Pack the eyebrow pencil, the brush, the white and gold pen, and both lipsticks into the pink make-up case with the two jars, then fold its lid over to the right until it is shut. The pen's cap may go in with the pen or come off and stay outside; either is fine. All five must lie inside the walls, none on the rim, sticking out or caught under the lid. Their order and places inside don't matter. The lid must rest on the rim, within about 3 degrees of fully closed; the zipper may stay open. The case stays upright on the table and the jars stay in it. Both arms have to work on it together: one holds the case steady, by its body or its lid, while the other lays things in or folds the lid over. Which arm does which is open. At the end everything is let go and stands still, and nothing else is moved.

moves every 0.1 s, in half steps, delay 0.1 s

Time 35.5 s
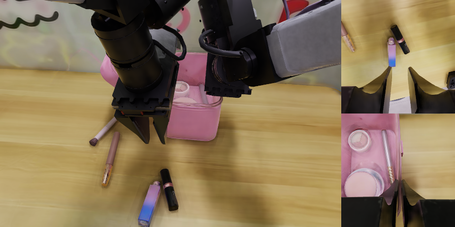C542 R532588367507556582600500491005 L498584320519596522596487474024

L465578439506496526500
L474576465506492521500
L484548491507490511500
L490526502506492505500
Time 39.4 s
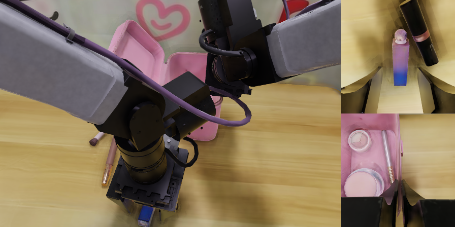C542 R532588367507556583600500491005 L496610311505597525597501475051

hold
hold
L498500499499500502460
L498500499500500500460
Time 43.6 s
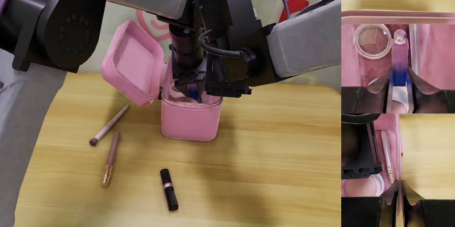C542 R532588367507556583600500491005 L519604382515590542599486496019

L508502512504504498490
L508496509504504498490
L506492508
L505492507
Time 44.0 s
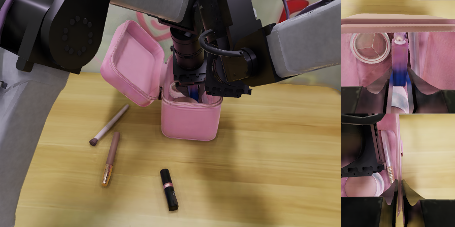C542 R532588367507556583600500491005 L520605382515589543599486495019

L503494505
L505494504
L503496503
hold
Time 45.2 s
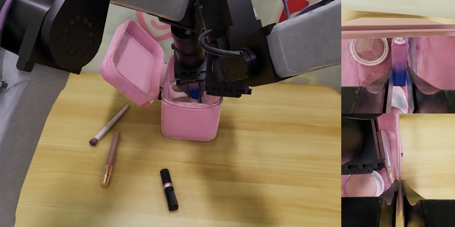C542 R532588367507556583600500491005 L520605383516589544599486494029

hold
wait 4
L500462500502500494500
L500424503505498488500
L499376504504498477500
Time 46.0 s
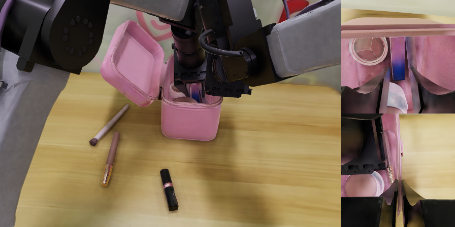C542 R532588367507556583600500491005 L521604383516588544599485494029

L495328506500498469500
L489306501498500465500
L477306496496498465500
L453352466491500474500
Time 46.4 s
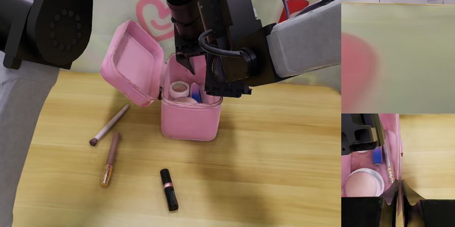C542 R532588367507556583600500491005 L522582388529583547596472492029

L441394440486502480500
L431434399486502483500
L424456373489502482500
L438474350497498485500
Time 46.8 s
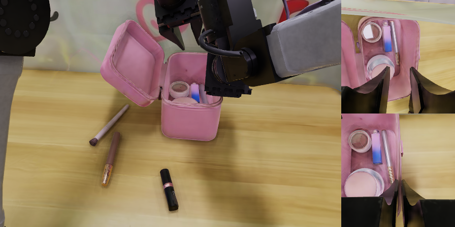C542 R532588367507556583600500491005 L511572376533585541594465495029

L461470357511492483500
L480482363519484490500
L494496364522478495500
L495518373523472504500
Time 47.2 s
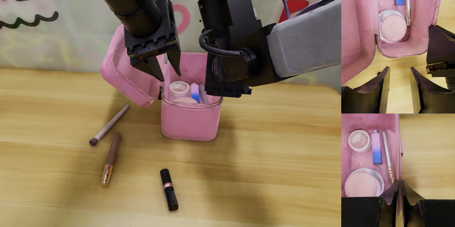C542 R532588367507556583600500491005 L506572350535583543593463495029

L483534381522464508500
L474548394521456515500
L469558398520452522500
L472566416518450528500
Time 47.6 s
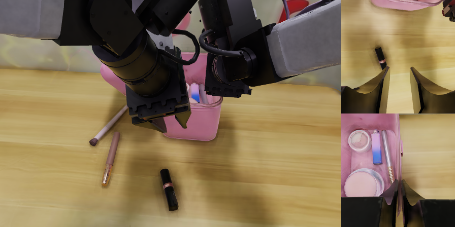C542 R532588367507556583600500491005 L507581326524583551596472500029

L467544456513454522500
L457524495510460513500
L451512514508470509500
L457508511506478508500
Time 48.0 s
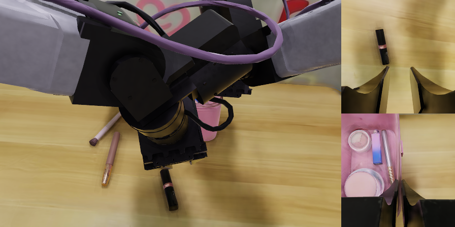C542 R532588367507556583600500491005 L509586319513581557597477510029

L459510508504484508500
L461512503502488510500
L467508501501492508500
L479502500500494506500
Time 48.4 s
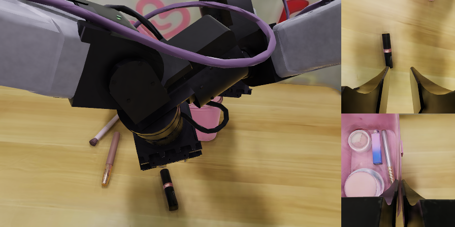C542 R532588367507556583600500491005 L505587320507581558597481515029

L489496501
L497496500
L500496500
hold
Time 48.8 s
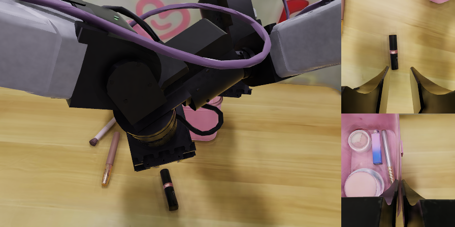C542 R532588367507556583600500491005 L504587321505581559597481517029

hold
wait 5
L501526496503496500507
L499554492507492501507
L501578490510488501505
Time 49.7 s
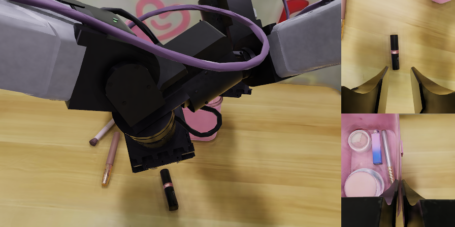C542 R532588367507556583600500491005 L501590320502581559597483519036

L514582496511488496500
L526574506511490493500
L532564512511494491500
L535548514509496489500
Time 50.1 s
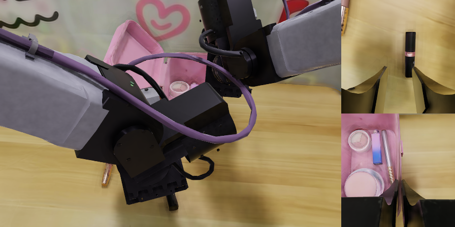C542 R532588367507556583600500491005 L500604318497580560596486523036

L534540513509498489500
L529524512508498491500
L517520504504500495500
L510514501
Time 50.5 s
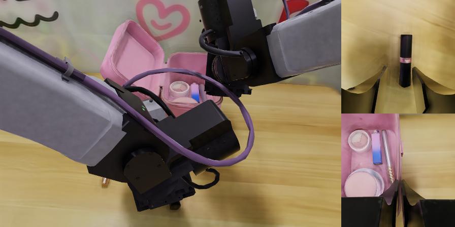C542 R532588367507556583600500491005 L503607319500578563595481523036

L510508501
L510508501
L507510501
L507508501
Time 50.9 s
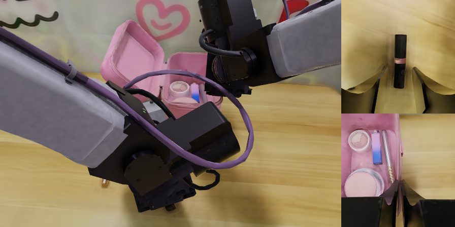C542 R532588367507556583600500491005 L504608319501578563595481523036

L504504501
hold
hold
hold
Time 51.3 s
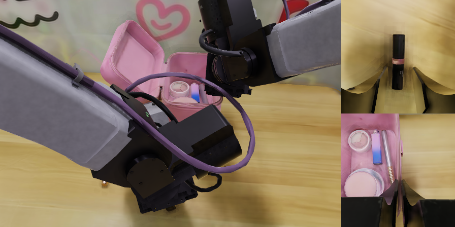C542 R532588367507556583600500491005 L505608319501577563595480523036

hold
L498502499500500500464
L498502499500500500464
L498500499500500500483
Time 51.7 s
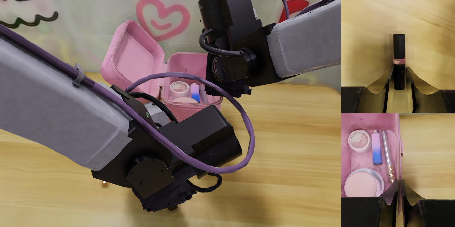C542 R532588367507556583600500491005 L505608319501577563595480523017

L498500499500500500485
L498500499500500500485
L498500499500500500485
L496466502500502500490
L490432505500504497490
L496386526499514489490
L508350549497524482490
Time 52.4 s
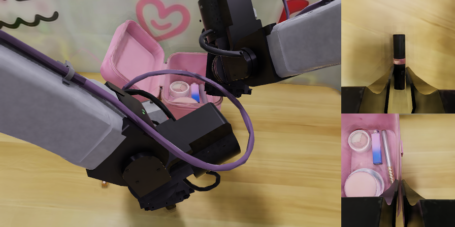C542 R532588367507556583600500491005 L503603320503577564595478522017

L515346573494534476490
L519360576490546478490
L520386585486554480490
L526398593485560477490
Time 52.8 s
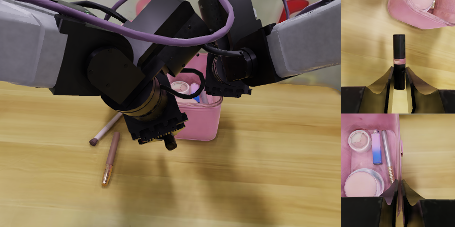C542 R532588367507556583600500491005 L503580337517576563592465516017

L530418607484560476490
L533434612483558477490
L545442614483552480490
L552442615486548483490
